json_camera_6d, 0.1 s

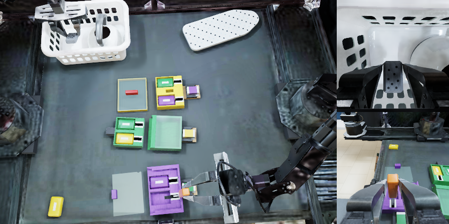R 45 187 635, -93 20 30, -9 -93 35, 16. L -323 -265 909, 2 32 95, 99 -10 2, 33. Camera 831, 0 -34 -94
{"right": {"position": [0.045, 0.187, 0.635], "rotation": [-0.353, -0.297, -0.887, -0.090, -0.933, 0.349], "gripper": 0.016}, "left": {"position": [-0.323, -0.265, 0.909], "rotation": [-0.102, -0.941, 0.321, 0.995, -0.102, 0.018], "gripper": 0.033}}

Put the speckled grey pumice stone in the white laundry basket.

{"right": {"position": [0.045, 0.187, 0.635], "rotation": [-0.354, -0.299, -0.886, -0.088, -0.933, 0.349], "gripper": 0.000}, "left": {"position": [-0.326, -0.254, 0.921], "rotation": [-0.105, -0.937, 0.334, 0.994, -0.102, 0.027], "gripper": 0.000}}
